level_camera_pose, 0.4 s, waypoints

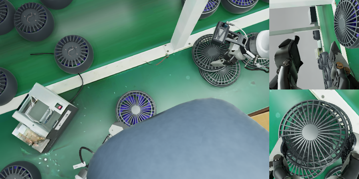R 280 964 297, -58 80 14, 38 11 92, 103. L -35 859 27, 52 18 84, -9 98 -15, 51. Camera 1024, 0 99 17, 100 0 0
R570741324442580514538511592103 L491715257552518584491598485051

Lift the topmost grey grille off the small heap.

R570742324443581513538512592091 L491715257552518584490598485051
